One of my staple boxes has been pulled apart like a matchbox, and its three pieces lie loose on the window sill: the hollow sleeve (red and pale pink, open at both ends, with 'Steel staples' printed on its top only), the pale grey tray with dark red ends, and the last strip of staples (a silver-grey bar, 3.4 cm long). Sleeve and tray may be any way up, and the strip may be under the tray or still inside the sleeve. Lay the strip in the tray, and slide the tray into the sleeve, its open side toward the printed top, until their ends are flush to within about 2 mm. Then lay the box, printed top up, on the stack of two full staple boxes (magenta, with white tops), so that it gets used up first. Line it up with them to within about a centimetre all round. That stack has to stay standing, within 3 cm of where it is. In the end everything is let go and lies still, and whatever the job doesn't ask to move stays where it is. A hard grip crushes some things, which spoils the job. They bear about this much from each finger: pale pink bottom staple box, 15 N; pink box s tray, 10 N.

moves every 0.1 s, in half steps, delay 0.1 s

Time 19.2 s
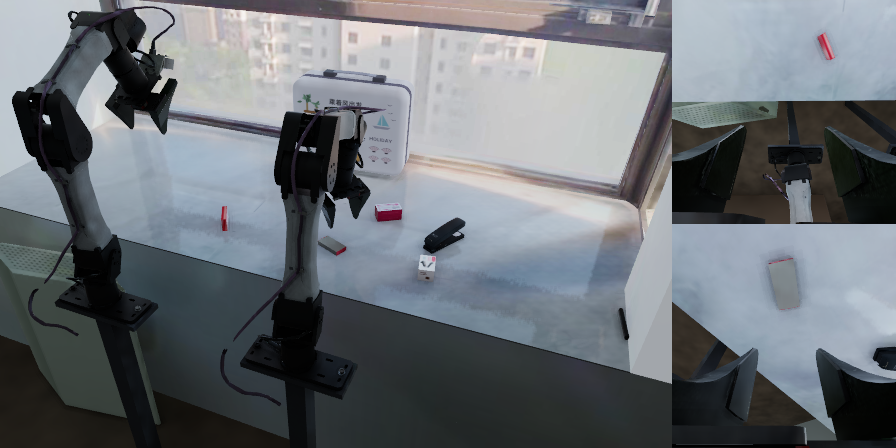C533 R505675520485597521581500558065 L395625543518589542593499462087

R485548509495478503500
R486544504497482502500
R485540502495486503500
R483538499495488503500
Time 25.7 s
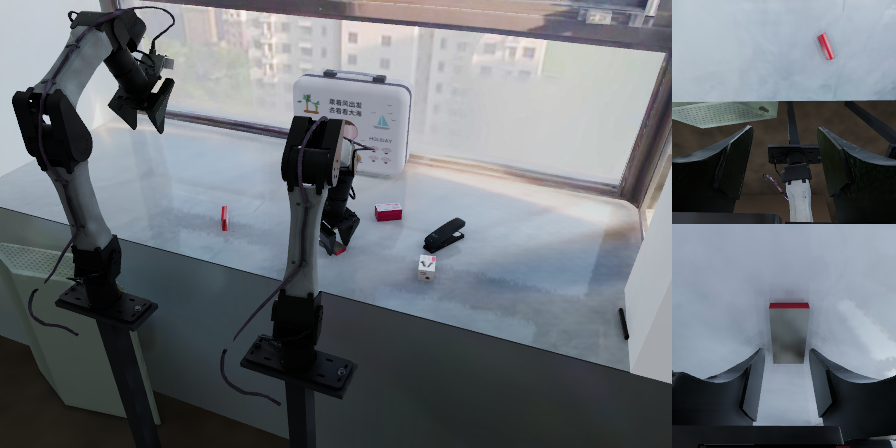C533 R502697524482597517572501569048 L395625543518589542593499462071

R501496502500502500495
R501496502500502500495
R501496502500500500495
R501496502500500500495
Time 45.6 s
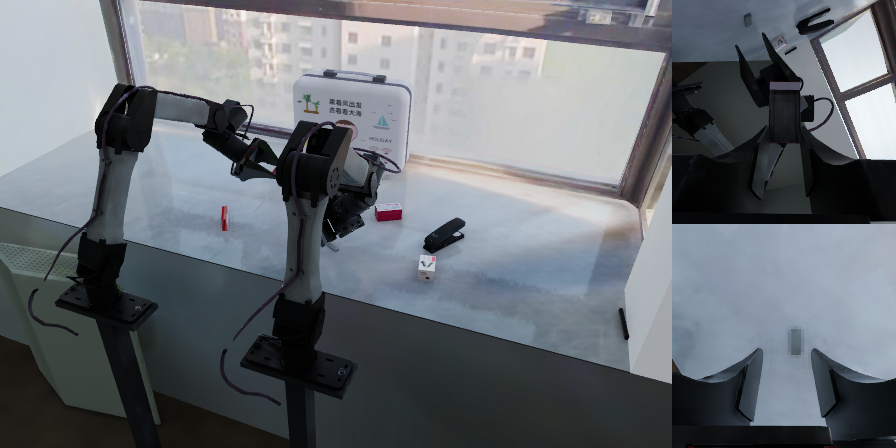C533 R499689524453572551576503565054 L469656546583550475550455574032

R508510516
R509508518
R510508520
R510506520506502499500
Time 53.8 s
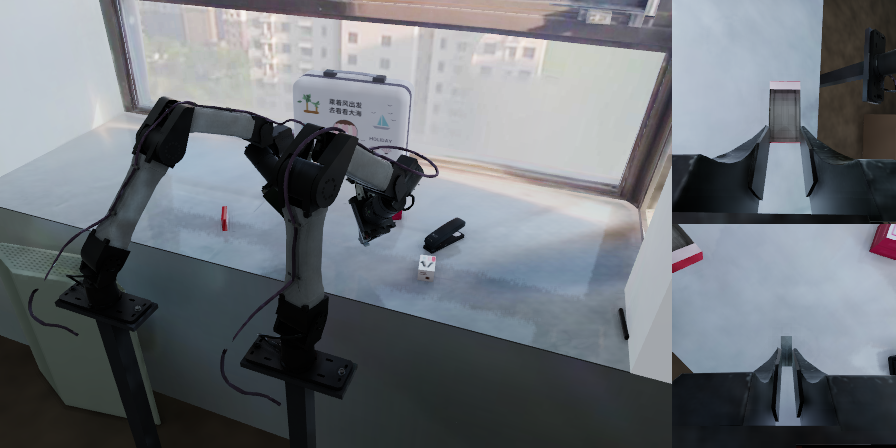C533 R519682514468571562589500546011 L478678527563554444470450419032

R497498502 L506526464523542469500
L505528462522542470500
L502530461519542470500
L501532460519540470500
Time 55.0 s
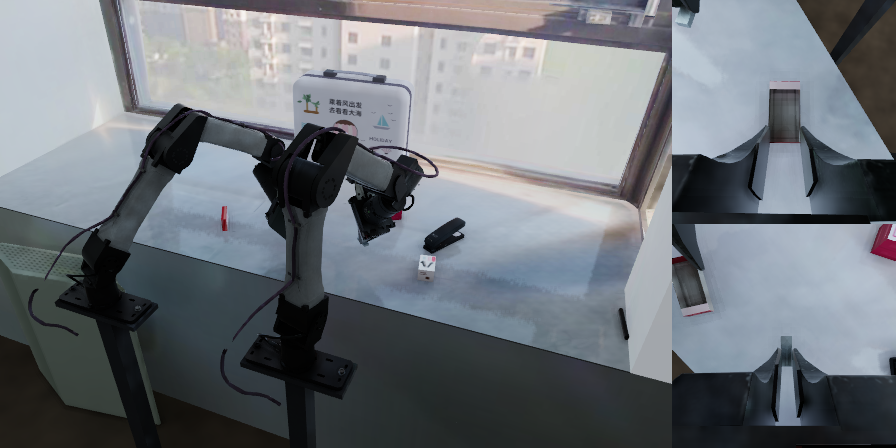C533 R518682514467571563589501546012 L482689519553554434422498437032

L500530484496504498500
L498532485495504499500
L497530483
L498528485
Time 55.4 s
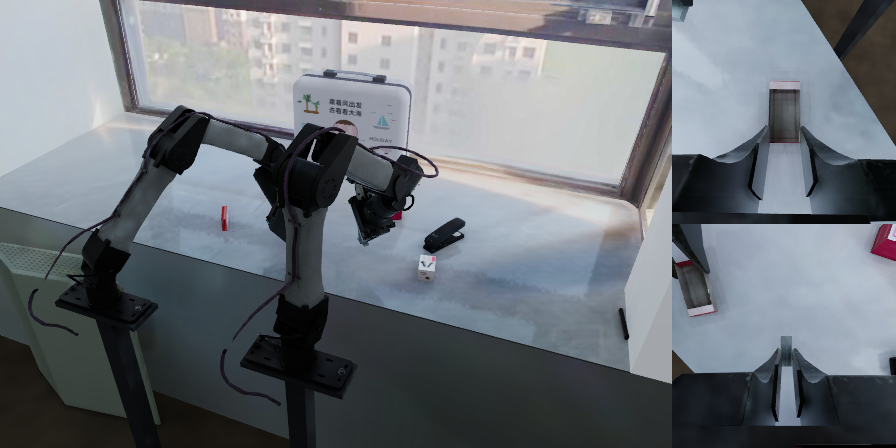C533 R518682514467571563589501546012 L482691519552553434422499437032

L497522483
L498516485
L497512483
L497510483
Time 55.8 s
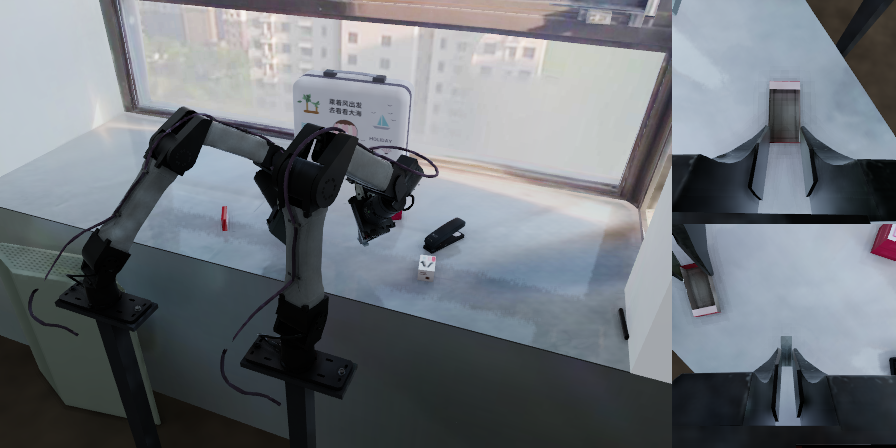C533 R518682514467571563589501546012 L482693519552553434422499438032

L497510483
L497510483
L497510483
L497510483
L497510483
L498508485
L500506488
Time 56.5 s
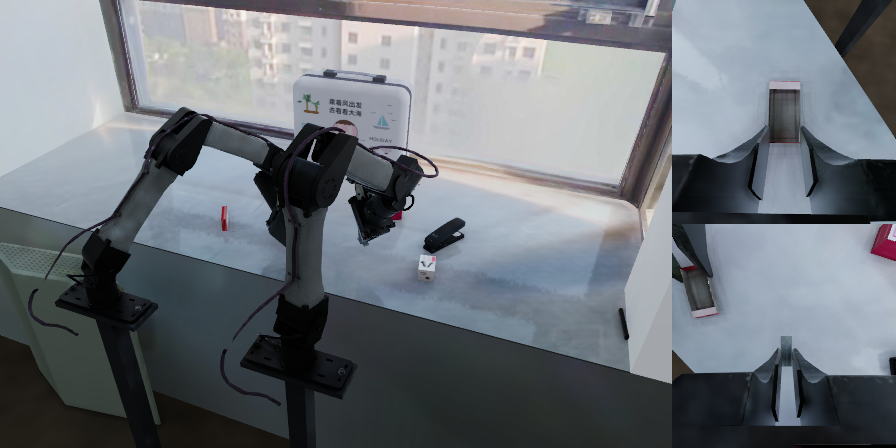C533 R518682514467571563589501546012 L482694518552553433422498438032

L501502495
hold
hold
hold
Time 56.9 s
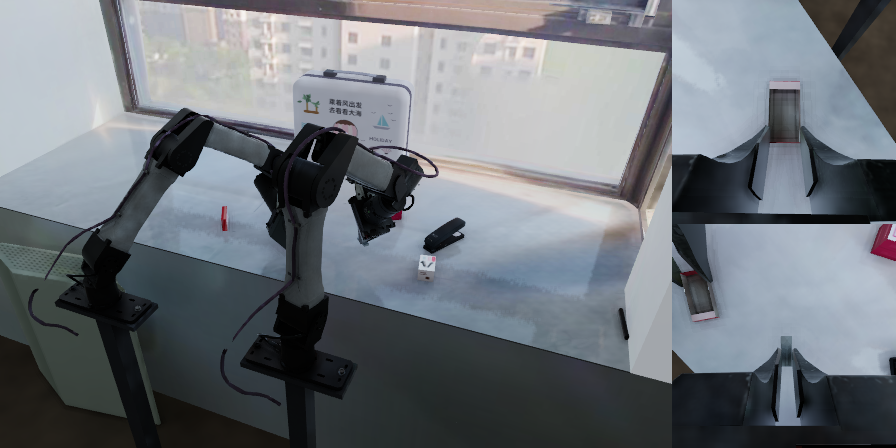C533 R518682514467571563589501546012 L482694517552552432421498439032

L500500500500500500540
L500500500500500500540
L500500500500500500539
L500500500500500500516
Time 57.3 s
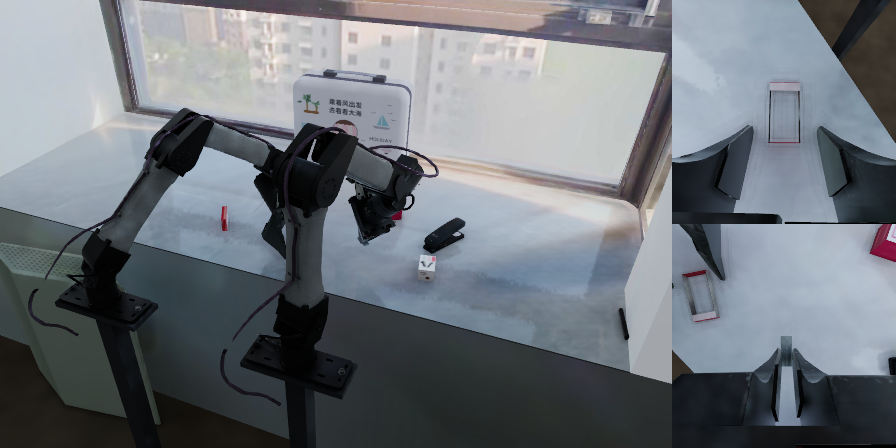C533 R518682515467571563589500546012 L482694517552552432421498439074

L500500500500500500509
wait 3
L493470504504496502500
L488442507505492504500
L486424511508490505500
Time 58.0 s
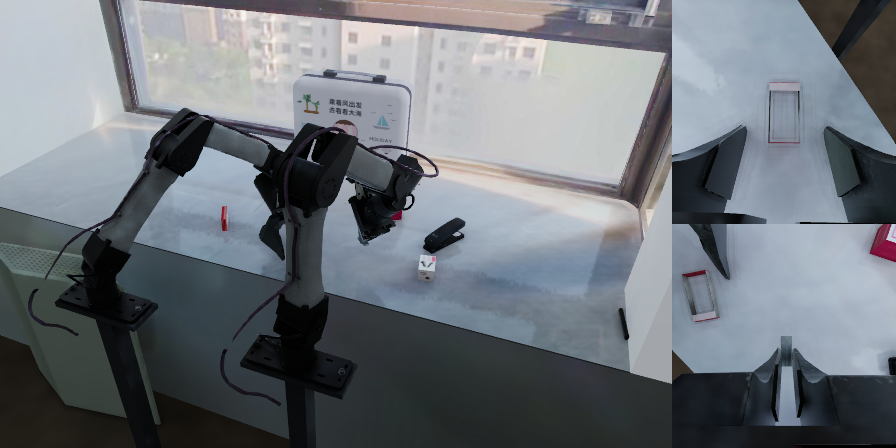C533 R518682515467571563589500546012 L481694517552552432421497438086

L466422525516480511500
L447432539523470519500
L431450552528462527500
L432464569534456529500
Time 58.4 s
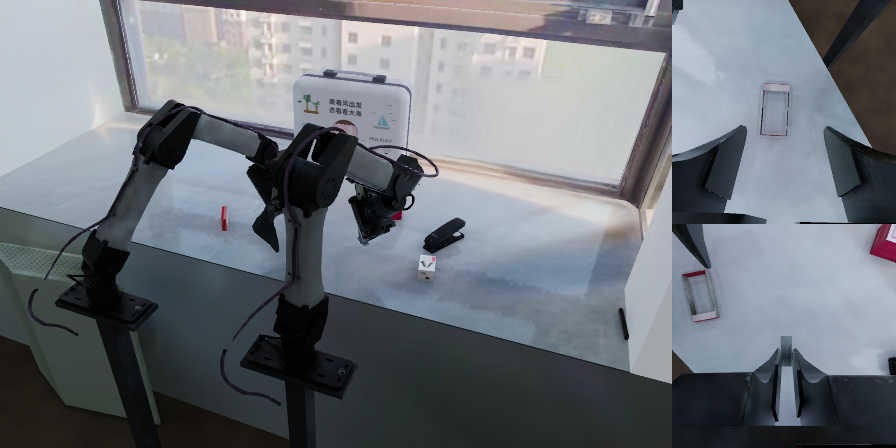C533 R518682515467571563589500546012 L476687517554558439427495432086

L434472576535454530500
L434474576534452533500
R471500499500496500500 L439472572533454531500
R441500499500492500500 L439472570529456529500
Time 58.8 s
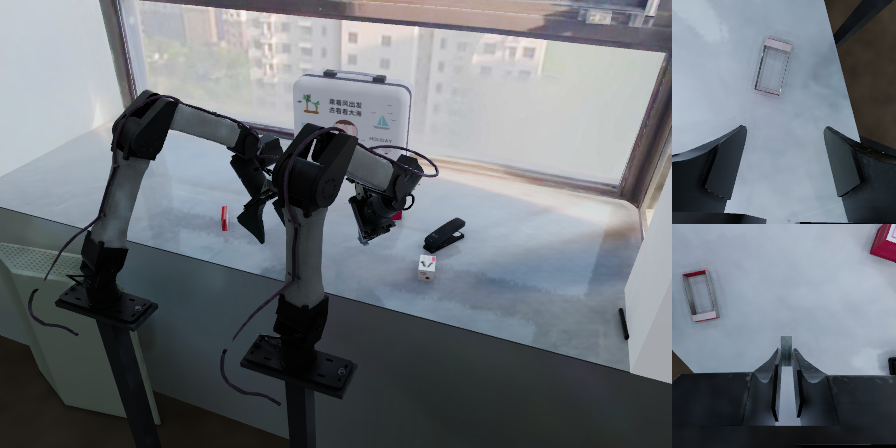C533 R518682515467571563589500546012 L466685524553572456442494419086

R425500496498490501500 L447472563527462526500
R412504490497490502500 L446472561525462525500
R418508492496494500500 L445472559526462527500
R427514491496498500500 L444470555525464525500
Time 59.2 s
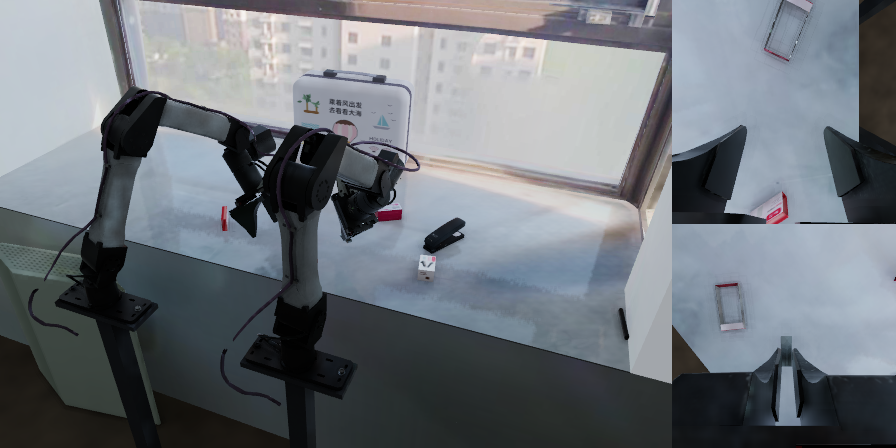C533 R506680515461570559584501554012 L460685529549580467453493412086

R426512494496498498500 L440468555523464526500
R427510495496500498500 L436466556521462527500
R432508497499500498500 L437468550521464527500
R440528497499502498500 L429462553520460532500
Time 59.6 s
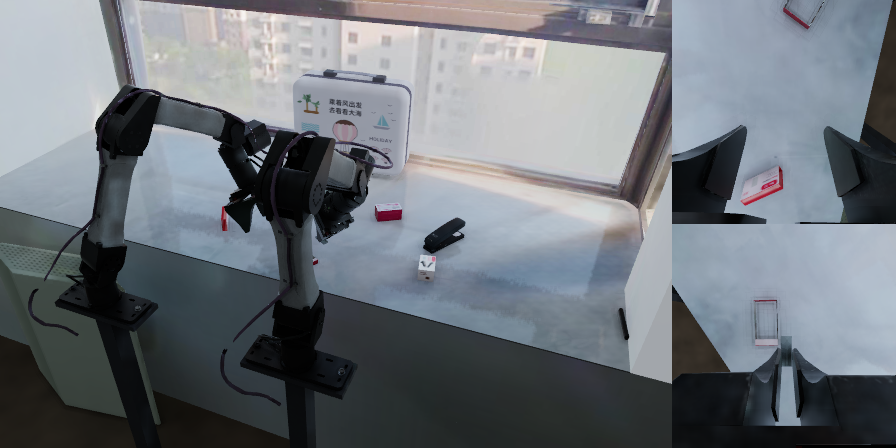C533 R492680514456571555580502561012 L454685535543587478466494406086

R447550497499502498500 L422458557519456535500
R468548501 L415452564519452540500
R489530505501508497500 L411450569519450540500
R508518509502510496500 L411456561516452542500
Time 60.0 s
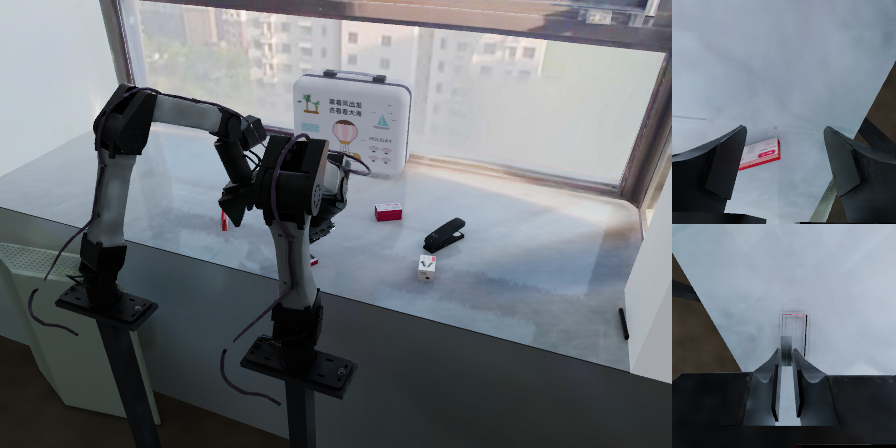C533 R482684513454572552577503564012 L446683541532594489482494402086

R509518504501510497500 L415464552511456540500
R507520500499508498500 L424474541507462538500
R506520499496508498500 L434492531505468532500
R507522496496508498500 L445502522505476527500
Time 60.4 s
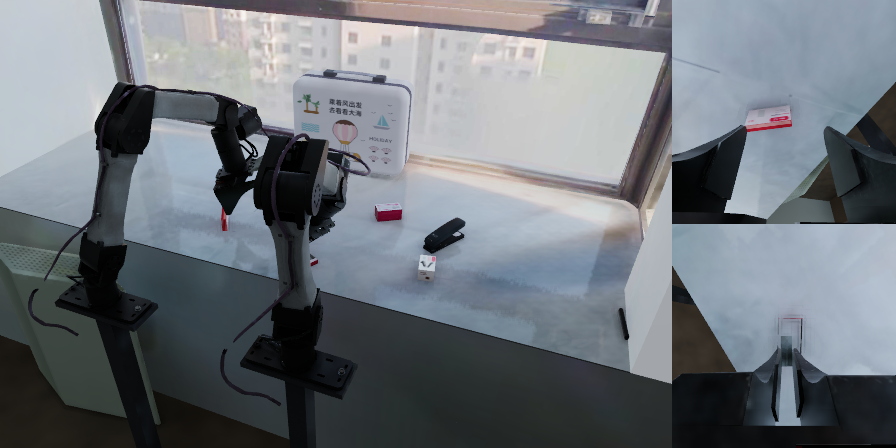C533 R483684514454571554578502563012 L438680548520598496500496400086

R507522496496508498500 L453504519506480522500
R505522497496508498500 L460506519507482519500
R505522497497508499500 L460506519506484517500
R505520497497506499500 L463508520508484516500
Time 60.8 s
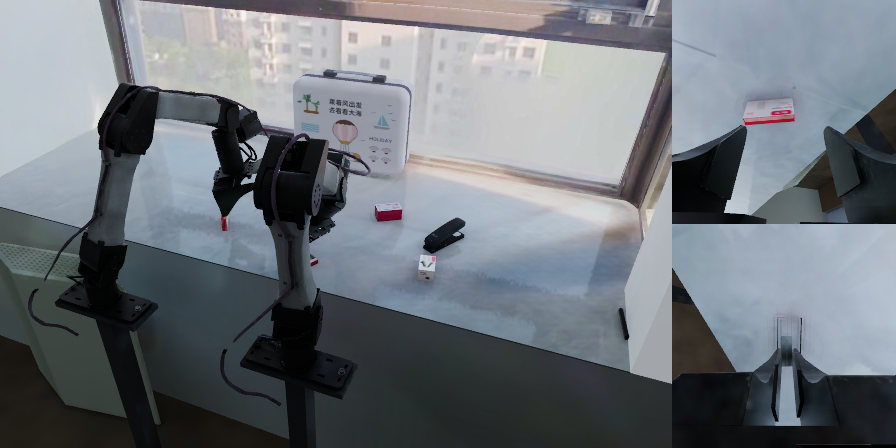C533 R483684514455571554578502563012 L435682549515599496506496400086

R505520497497506499500 L463510520508484516500
R504522495497506499500 L465508519508486516500
R504520495497506499500 L470504520508488514500
R504522495497506499500 L472500519509488511500
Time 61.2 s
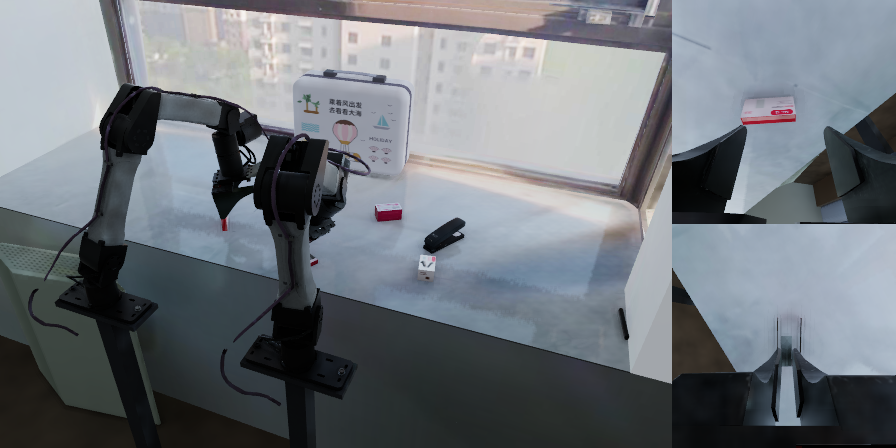C533 R483684514455571554578502563012 L433684549512599496508495400086

R504522495497506499500 L475496520509490511500
R504522495497506499500 L475496520511490510500
R504520495497506499500 L476494519511490510500
R504522495497506499500 L476494519510490508500
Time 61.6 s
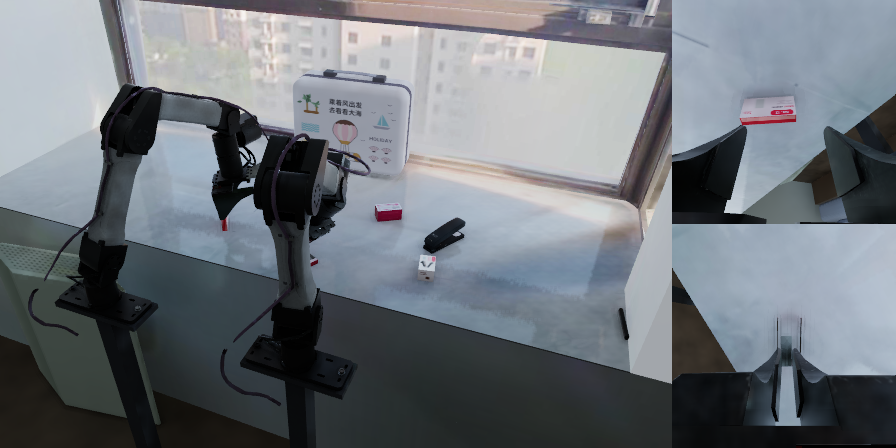C533 R483684514455571554578502563012 L432685549511599495509494401086

R505518497496506498500 L478494521510490508500
R504516500499506498500 L478494521510492508500
R504514500499506498500 L478494521510492508500
R504514500 L479494520510492508500
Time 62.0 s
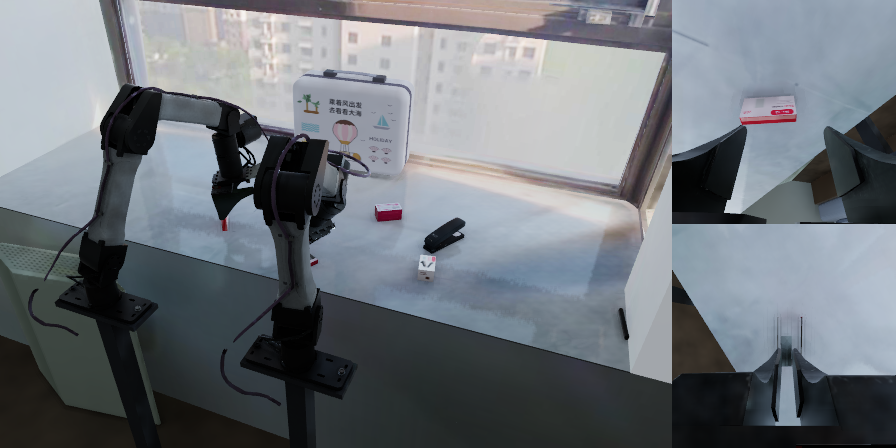C533 R483685514455571554578502562012 L432685549511599496509494401086

R503514498 L479494520510492508500
R503514498 L478494521511492510500
R505514497 L478494521511492510500
R505514497 L478494521510492508500
R505514497 L479494520510492508500
R503514498 L479494520510492508500
R503514498 L479494520510492508500
R503512498 L479494520510492508500
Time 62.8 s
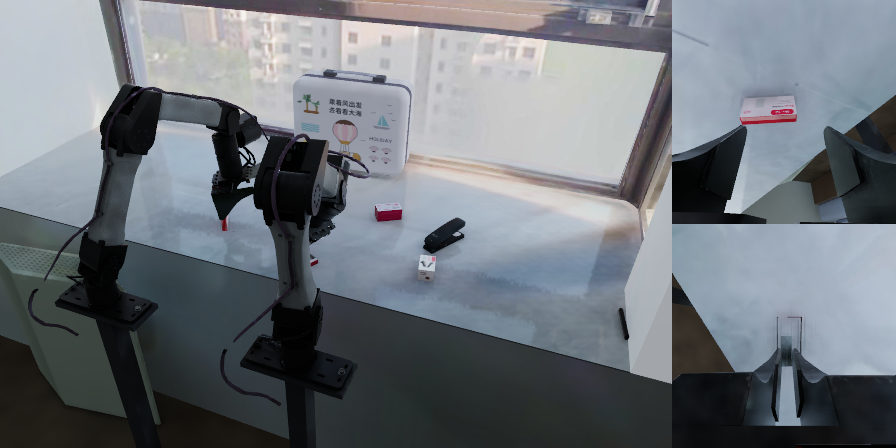C533 R483685514456571555579502562012 L432685549511599496509495401086

R503510498 L478494521510492508500
R503510498 L478494521511492510500
R503510498 L478494521511492510500
R502510499 L479494520510492508500
R502510499 L479494520510492508500
R502508499 L479494520510492508500
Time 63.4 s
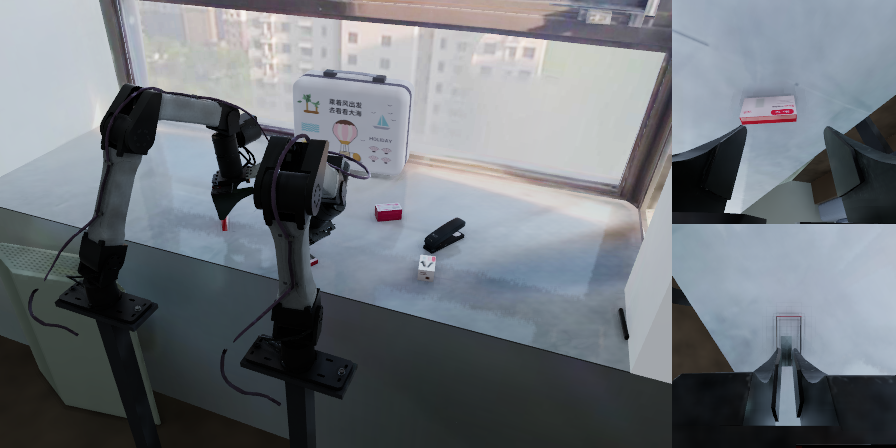C533 R483686514456571555579502561012 L432685549511599496509495401086

R502508499 L479492520510492508500
R502508499 L479494520510492508500
R502508499 L479494520510492508500
R502506499 L479494520511492510500
R502508499 L478492521511492510500
R501506497 L479492520510492508500
R501506497 L479494520510492508500
R502506499 L479494520510492508500
R500506500 L479494520510492508500
R500504500 L479494520510492508500
R500504500 L479494520510492508500
R500506500 L479494520511492510500
R500506500 L478494521511492510500
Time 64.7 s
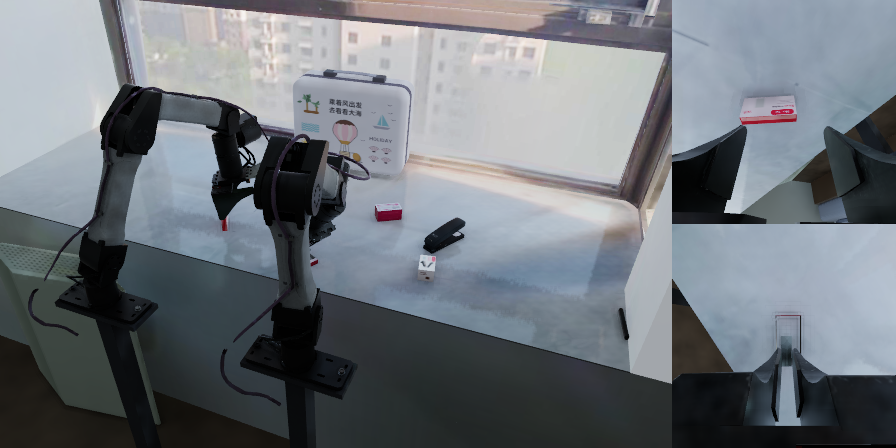C533 R483686514457571555580502561012 L432685549510599496510495401086

R500504500 L481494519510492508500
R500506500 L484494517509492506500
R499506498 L484494517508494505500
R499506498 L486494516508494505500
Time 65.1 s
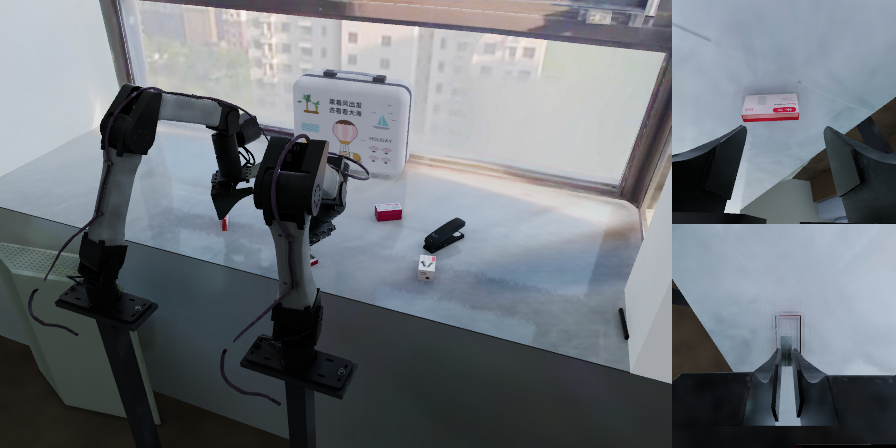C533 R483686514457571555580501560012 L431685549509600497511496401086

R499506498 L485494514508494505500
R500504500 L487494513508494505500
R500504500 L487494513508494505500
R499504498 L487494513508494505500
R500504500 L487492513508494505500
R499504498 L487492513508494505500
R499504498 L488492512508496505500
R500504500 L490492511507496503500
R500504500 L490492511507496503500
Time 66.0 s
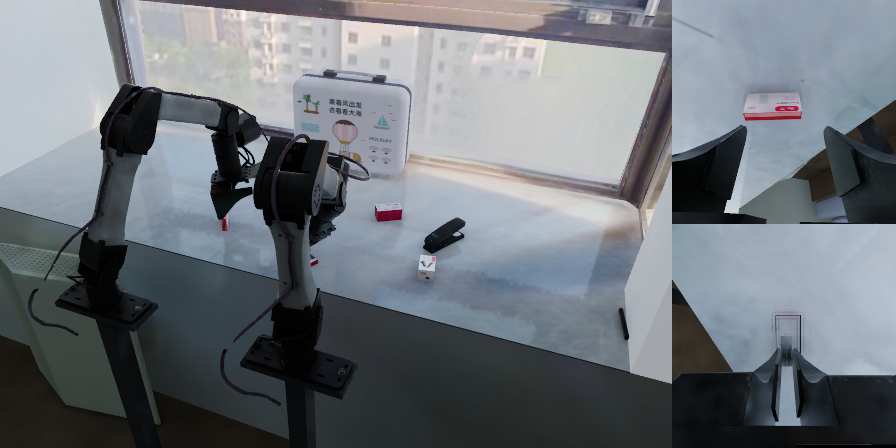C533 R483686514457572555580502560012 L431685550509600498512497401086

R499504498 L492492510505496504500
R500504500 L492492510505496504500
R500504500 L492492510505496504500
R498508504 L492492510505496504500
R497512507 L492492510505496504500
R494516509 L494492509
R492518510 L495492508
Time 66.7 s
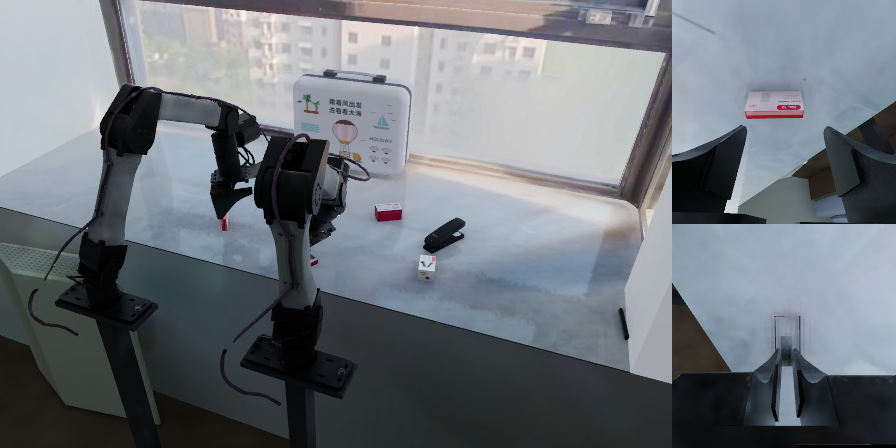C533 R483687514457572555580502560012 L430685550507600499513498401086

R491518512499498498500 L499494505
R493516511 L499494503
R495516510 L501494502
R499514510 L501494502
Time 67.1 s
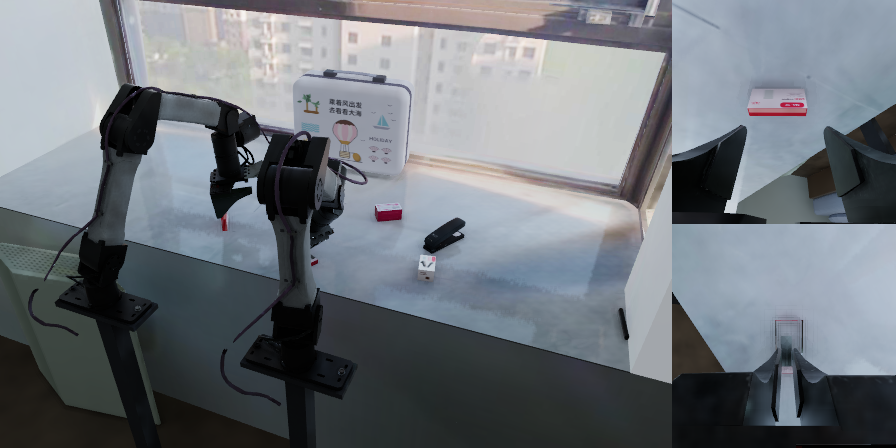C533 R482690515457572554579502561012 L429685551506600500514499401086

R498512508 L501496502
R498516504 L501496502
R498518501 L502496499
R498514501 L502496499
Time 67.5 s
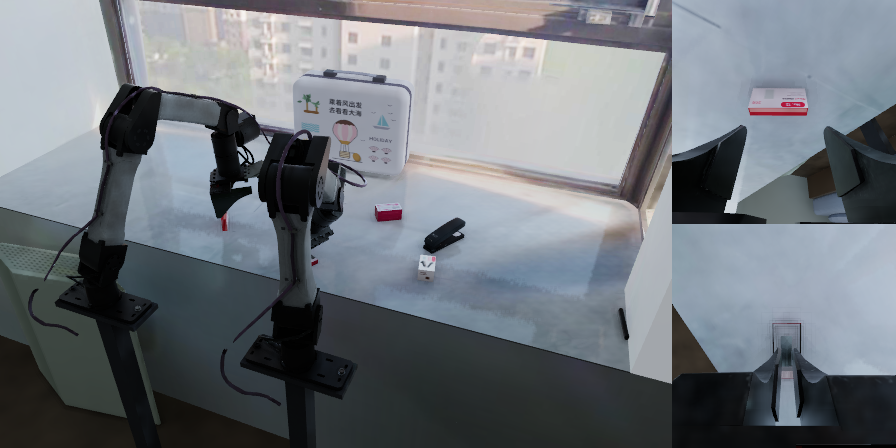C533 R482691516457572554579502561012 L429685551506600500514499401086

R498510501 L502496499
R499504503 L502496499
R498504501 L502496499
R497504499 L502496499
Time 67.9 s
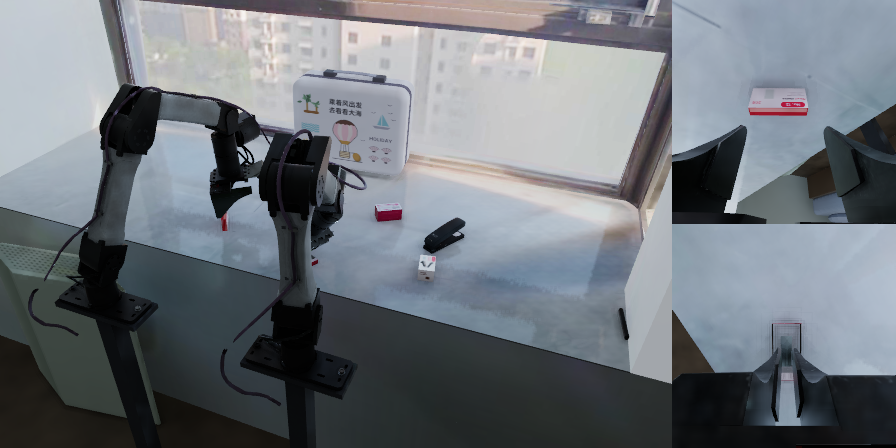C533 R482692516457572554579501561012 L429685551506600500514499401086

R497504499 L502496499
R497506499 L502496499
R497506499 L502496499
R497506499 L502496499
R497506499 L502496499
R497506499 L502496499
R497506499 L502496499
R497506499
R499504498
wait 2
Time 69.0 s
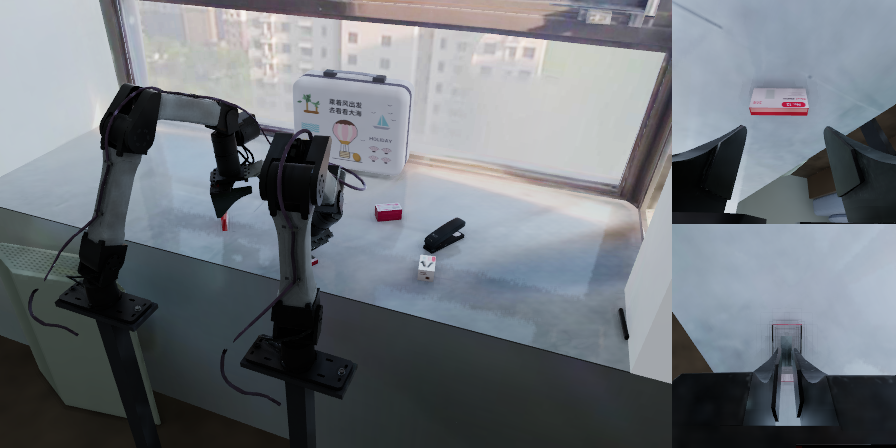C533 R482693516457572554579501561012 L429684551506600500514499401086

hold
R499500498500500500514
R499500498500500500506
hold
R500498500500500500495
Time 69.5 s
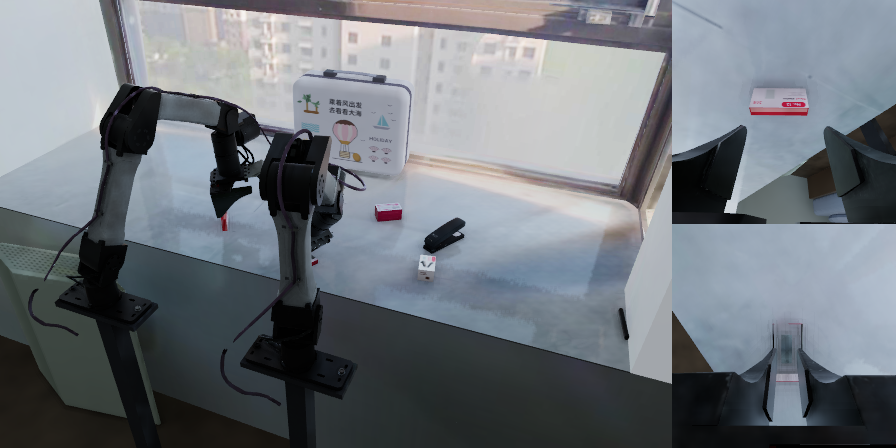C533 R482693516457572554579502561020 L429684551506600500514499401086

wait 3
R502468496505500504500 L504506507502502499500
R505444492509500506500 L508512514
R505430490511500510500 L510514517502504499500
R509428480519498516500 L509526515
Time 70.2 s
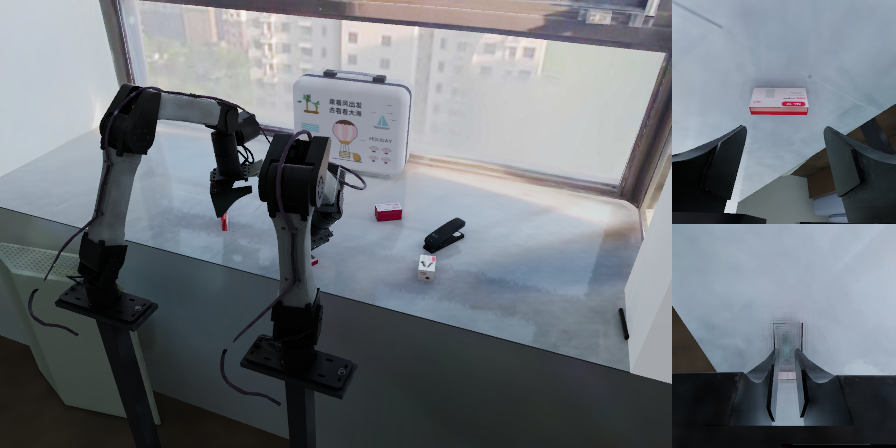C533 R482691516457571555579501561017 L430684552507600501514500401086

R512442474522498521500 L507540512
R507460470522496521500 L505548509
R499482475520492518500 L505550509
R495488491520490514500 L504550507
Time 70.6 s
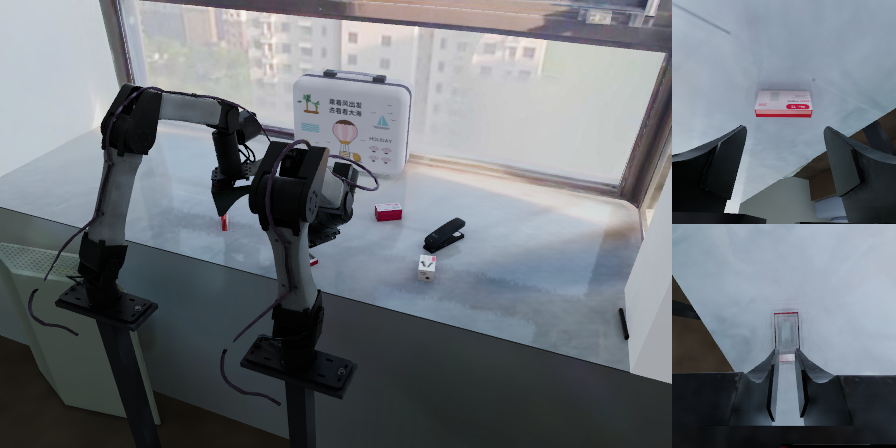C533 R485685511453563562581505558017 L431685553507600502513501401086

R498490501521490508500 L502550503
R500490504522492505500 L501550502
R502494503519494505500 L500550500
R504496502519494505500 L500550500
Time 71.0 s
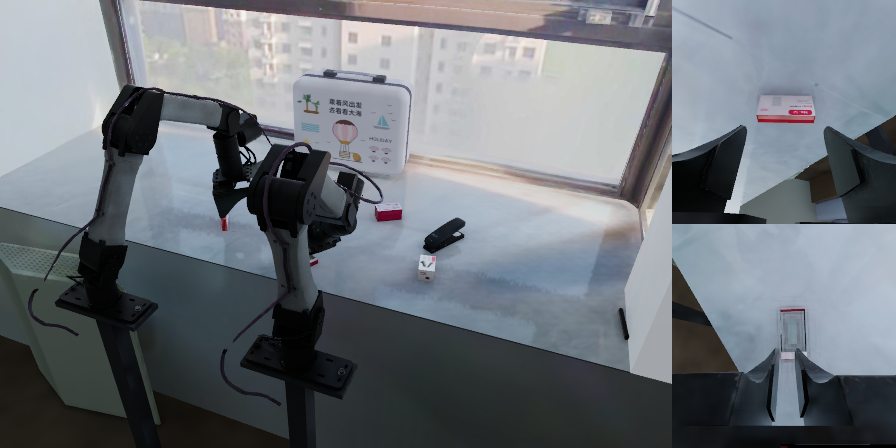C533 R485686510450558564581505559017 L431686554508600502513501401086

R505494504516494504500 L500550500
R503492505515494502500 L500546500
R500490507513494502500 L500544500
R500490504510494501500 L498540501
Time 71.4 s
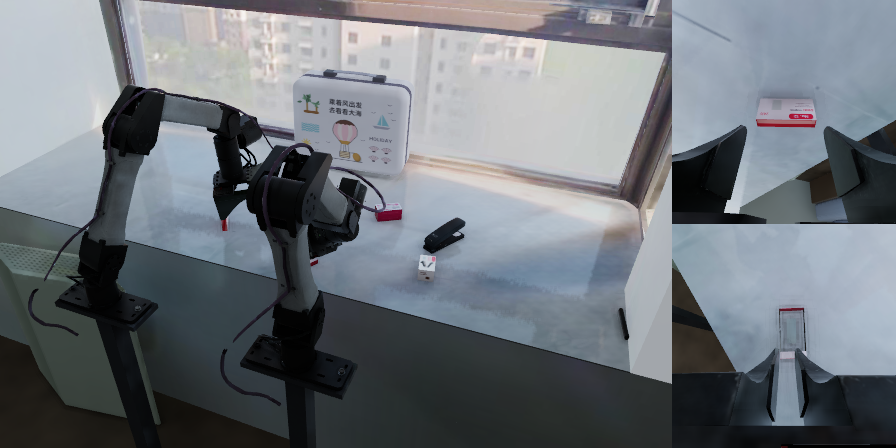C533 R485687510449554566581504559017 L431687554508600502513501401086

R500492504508494502500 L497540499
R501492502507494500500 L497540499
R501492502507494500500 L499540498
R501492502507496500500 L499540498495502503500
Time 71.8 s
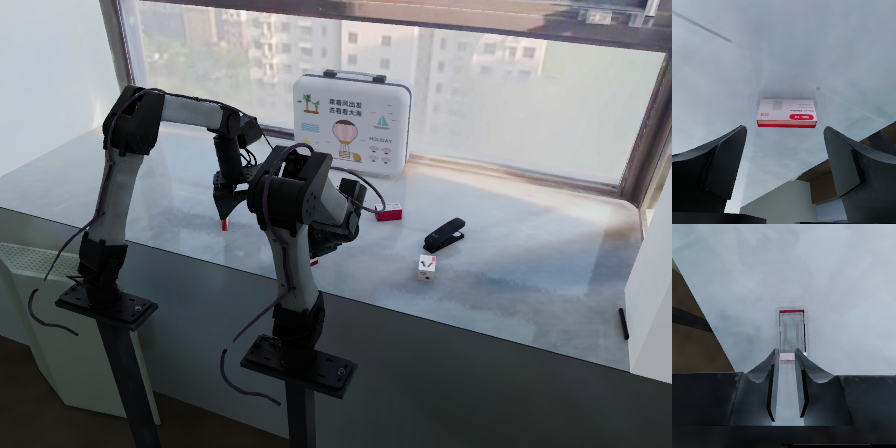C533 R485687510448554566580504560017 L431687554508600502513501401086

R501492502505496501500 L499540498495502503500
R501492502505496501500 L499540498
R501492502505496501500 L499538498
R501492502505496501500 L499536498
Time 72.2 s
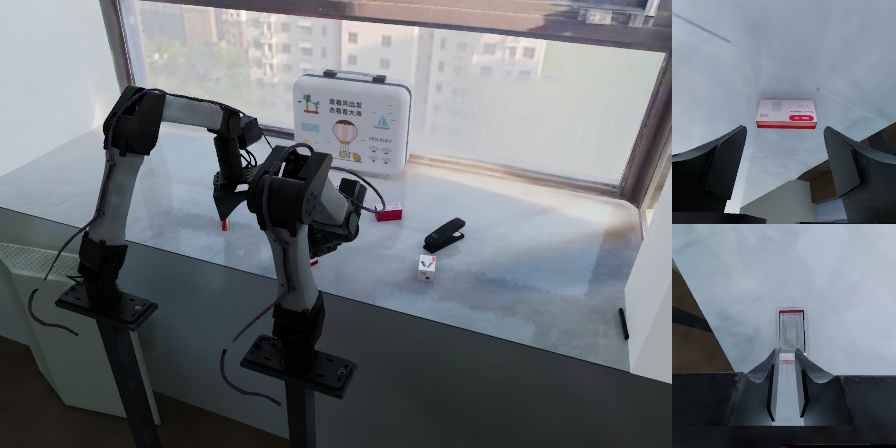C533 R485687510448554567580503560017 L431688554508600502513501401086

R501492502505496501500 L499532498
R501492502505496501500 L499526498
R501494502 L499524498
R501496502 L499524498
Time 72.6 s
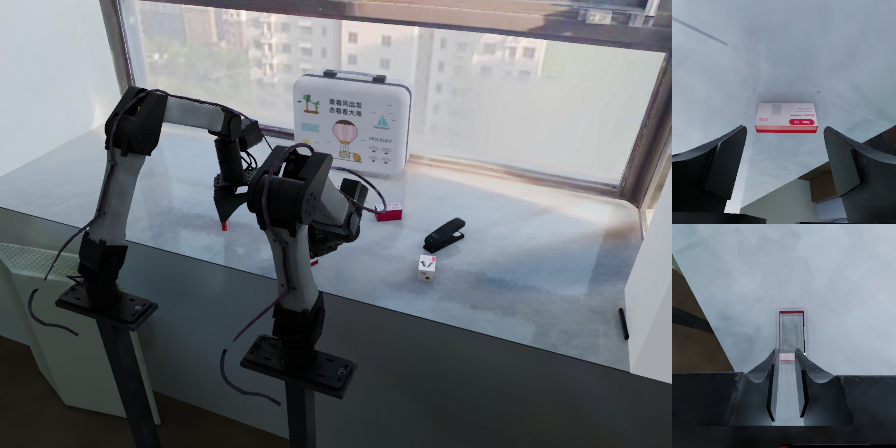C533 R485686510447552567580503560017 L431689554507600501513500401086

L499524498
L499524498
L499524498
L499520498
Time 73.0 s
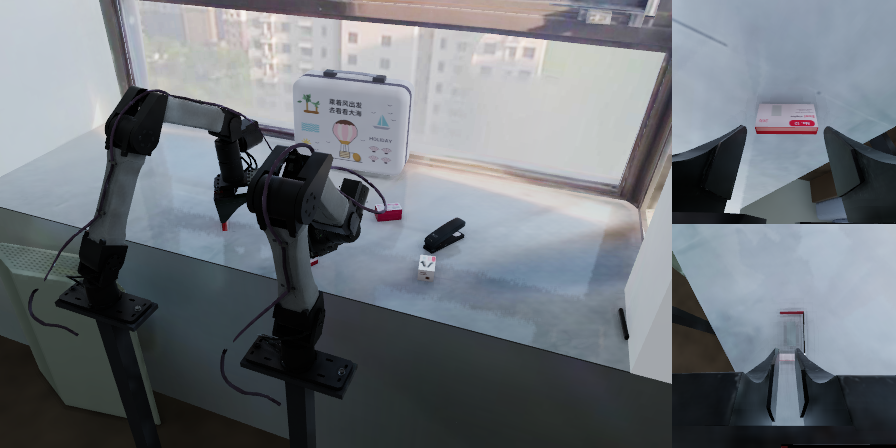C533 R485686510446552567579503561017 L431691554507600501513500401086

L500512500
L501504502
hold
hold
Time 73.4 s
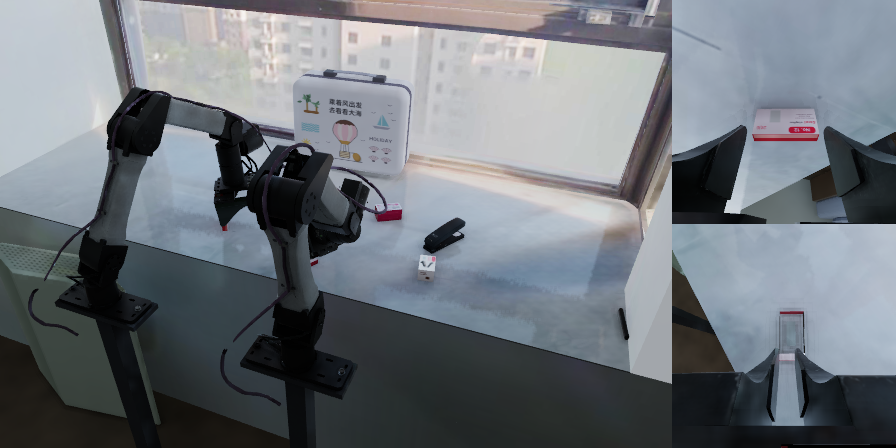C533 R485686510446552567579503561017 L431692553506600500512499401086

hold
hold
R499498503502500499540 L499500498500500500495
R499498503502500499540 L499500498500500500495
R501498502502500499531 L499500498500500500495
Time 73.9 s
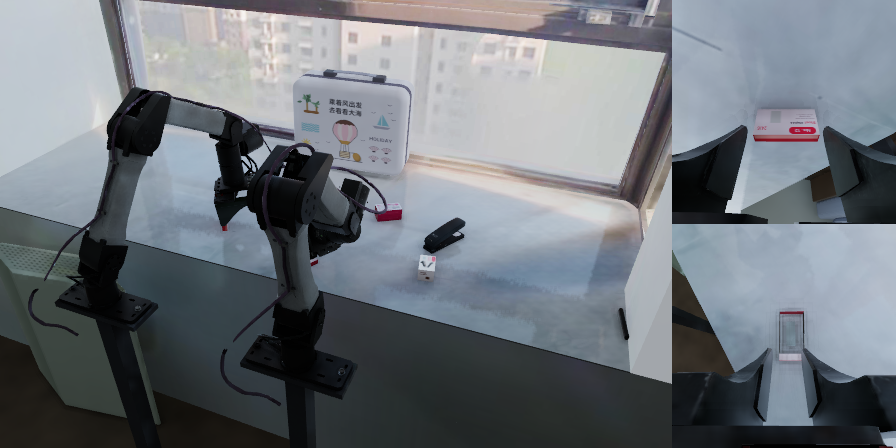C533 R485686510446551567579503561044 L431692554506600500512500401083

R500500500500500500508 L500500500500500500495
R500500500500500500505 L500500500500500500495
L500498500500500500495
L500500500500500500495
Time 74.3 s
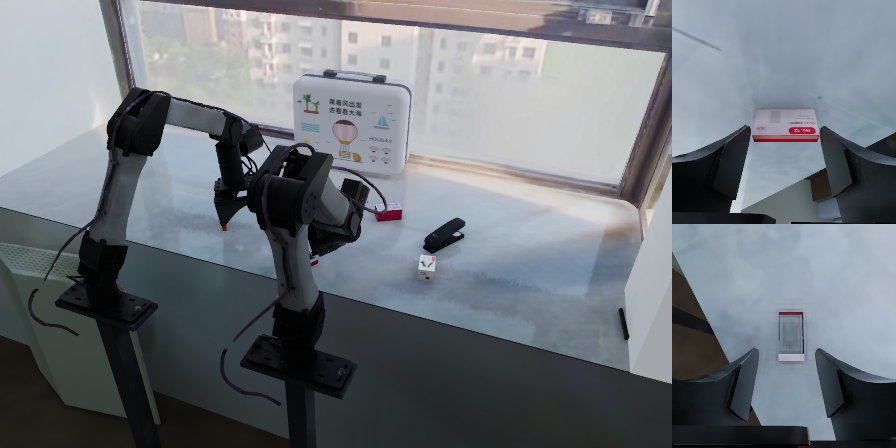C533 R485686510446551567579502561064 L431692553506600500512499401076

L500498500500500500495
L500498500500500500495
L500498500500500500495
L500500500500500500495
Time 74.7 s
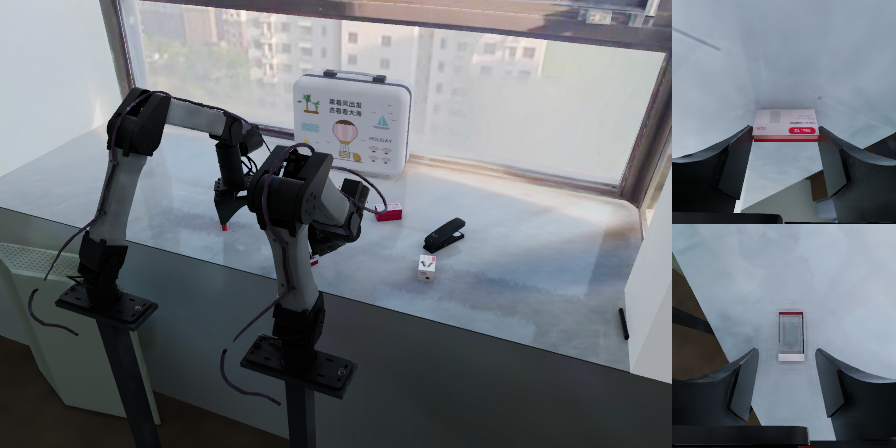C533 R485686510446551567579502561064 L431692553506600500512499401070

L500500500500500500495
hold
hold
hold
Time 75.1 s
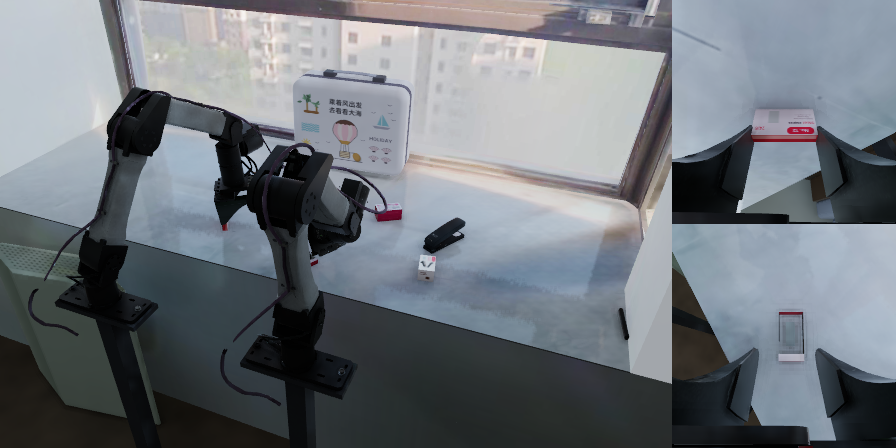C533 R485686510446551567579502561064 L431692553506600500512499401066

R499516503 L503470498501498495500
R501532506 L509440495504496491500
R500534504 L509432495504496488500
R499542503 L520432488511490477500
R501546506 L532436483518484464500
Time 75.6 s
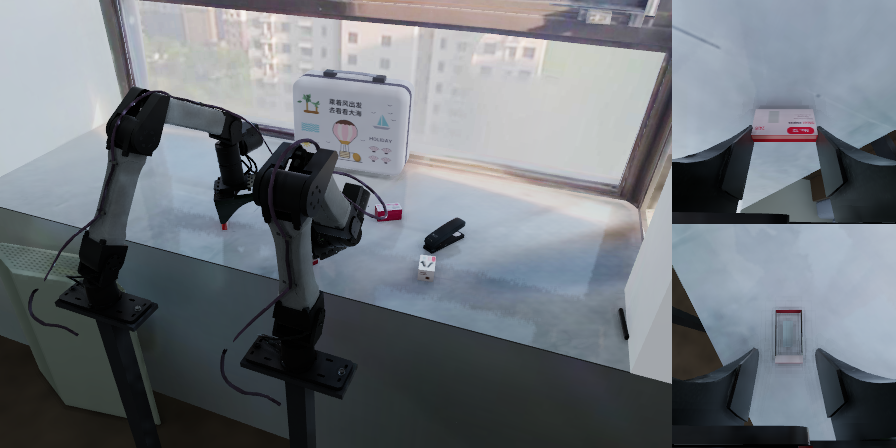C533 R486690511446552567579503561064 L431691553507600501512500401066

R500536504 L539452476520478455500
R498520501 L550464481523476449500
R499504498 L559472490525474445500
R497506495 L570470495526474442500
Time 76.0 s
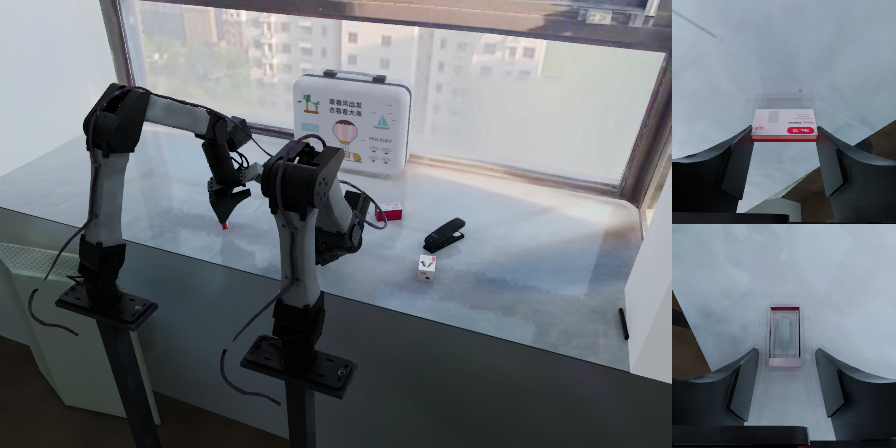C533 R486694512446551567579502562064 L431688547521597508521503402066

R498508492 L574464499529474440500
R497508490 L579458503531476439500
R497508490 L578456504531476436500
R497510490 L580452508531476436500
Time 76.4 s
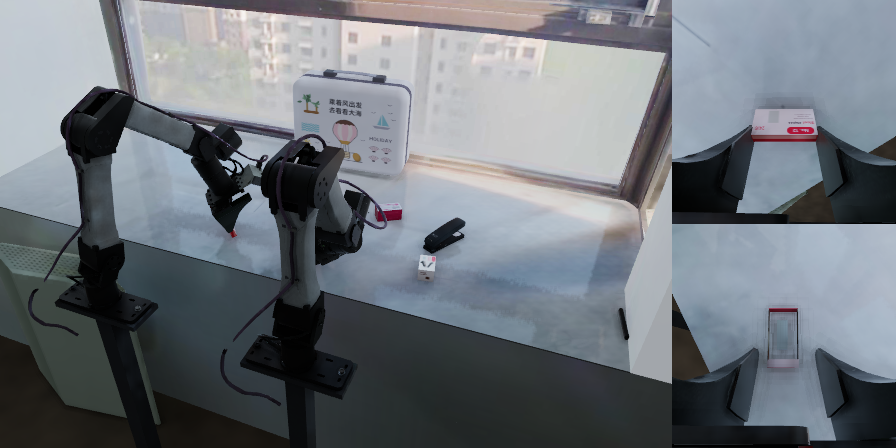C533 R486694513446551568579501562064 L436690543537591520533507406066

R497510490 L580448508533476435500
R497508490 L581444509533476435500
R497510490 L577446507533476435500
R497510490 L573444509533474435500
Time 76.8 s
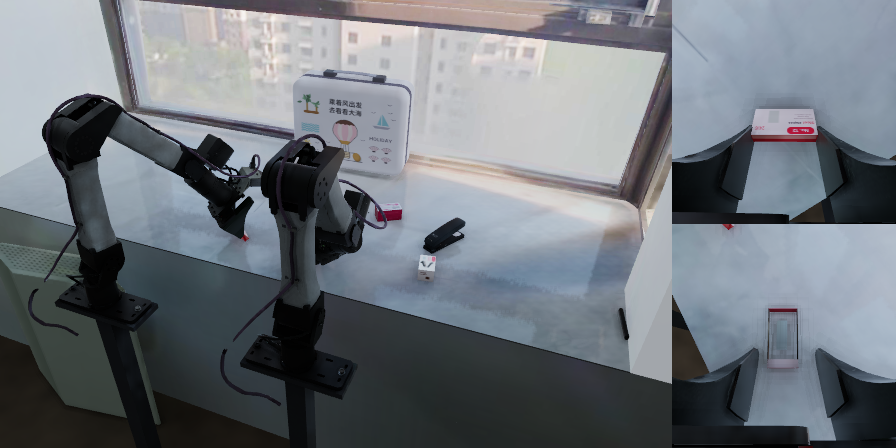C533 R486694513446551568579501562064 L442691539553577534544508411067

R497510490 L569444509533472435500
R497510490 L566442509531472436500
R497510490 L562442509531470436500
R495508491 L559440508531470436500
